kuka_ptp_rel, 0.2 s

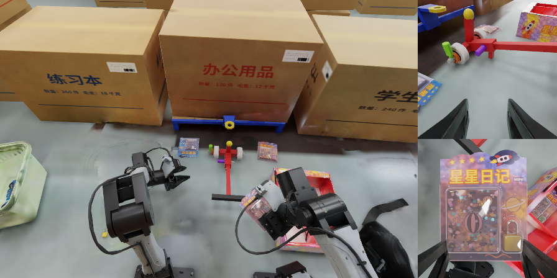R joints 20 57 68 -84 -3 -22, 162 -135 221, 27 14 -95, 66 -75 7, 80. L joints 21 106 55 -23 69 74, 362 169 94, 42 -84 -35, -89 -45 0, 44. Camera -57 55 863, 62 2 -79, 5 -100 1

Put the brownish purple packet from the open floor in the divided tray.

R: PTP_REL {A1 -10.09, A2 -1.97, A3 -1.62, A4 -0.24, A5 -1.06, A6 -5.47}
R: GRIP(39.2)
L: GRIP(44.6)
